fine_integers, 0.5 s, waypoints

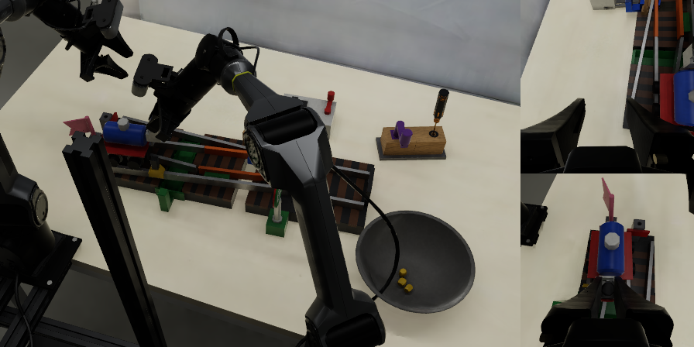R 271 177 149, -16 59 -79, 97 25 -1, 13. L 365 298 179, 34 -49 -80, -93 -32 -20, 47. Camera -360 -317 960, 57 25 -78, 40 -92 0
27120,17733,14942,-15727,-20298,-5276,1325,36454,29794,17931,22413,-17065,8879,4747

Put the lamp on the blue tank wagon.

27289,17807,14256,-15732,-20385,-5360,0,36443,29791,17923,22426,-17056,8858,4752
